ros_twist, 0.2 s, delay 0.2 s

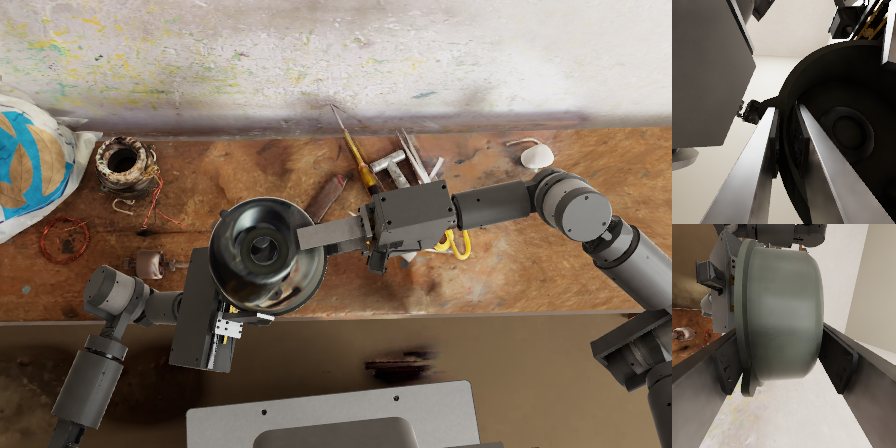R 334 5 390, -12 99 -1, -8 0 100, 50. L 266 71 368, -23 -63 74, 96 -25 9, 9. Camera 76 0 1195, 33 -3 -94, -10 -100 0

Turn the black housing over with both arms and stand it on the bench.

right_twist: {linear: {x: -0.029, y: 0.012, z: -0.021}, angular: {x: 0.08, y: -0.52, z: 0.04}}
right_gripper: {position: 0.010}
left_twist: {linear: {x: -0.013, y: 0.014, z: -0.049}, angular: {x: 0.06, y: -0.54, z: 0.06}}
left_gripper: {position: 0.000}
